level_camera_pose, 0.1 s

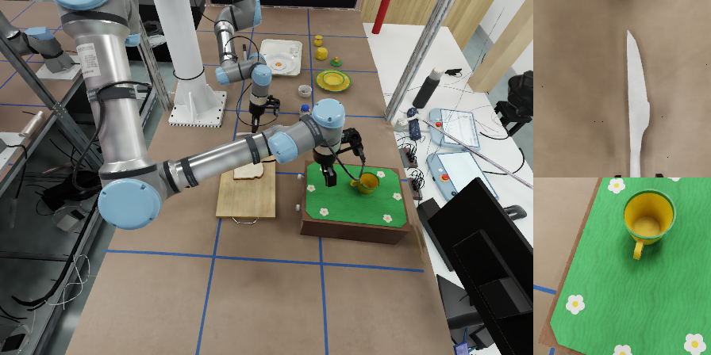R 197 744 532, 17 98 11, 19 8 -98, 87. L -59 963 959, -14 99 0, 0 0 -100, 34. Camera 1003, 0 82 57, 100 0 0
R549686383517598511519508402087 L485741490486599500500500400034

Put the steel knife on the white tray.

L485747490486599500501500400034
